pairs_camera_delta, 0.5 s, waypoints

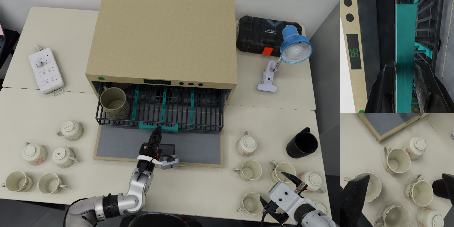R 275 196 746, -30 -30 91, 64 -77 -5, 82. L -36 53 877, 31 -85 43, -1 45 89, 18. Camera 958, 0 -40 -92

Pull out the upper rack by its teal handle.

R: position x=+0 y=+0 z=+0 | L: position x=+0 y=+12 z=-8 rotation rx=+0.8 ry=-0.1 rz=+0.0 grip=-18
